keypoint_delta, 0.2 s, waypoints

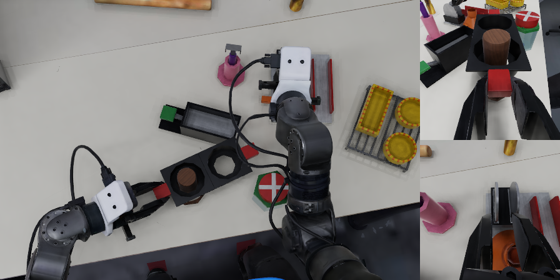R 137 887 373, 3 64 77, 100 -1 -3, 16. L -84 874 153, 85 35 40, 43 0 -90, 22. Camera 958, 0 96 27, 100 0 0

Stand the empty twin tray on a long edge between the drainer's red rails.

R515480473491489507500485512 L501480500494499515506499489
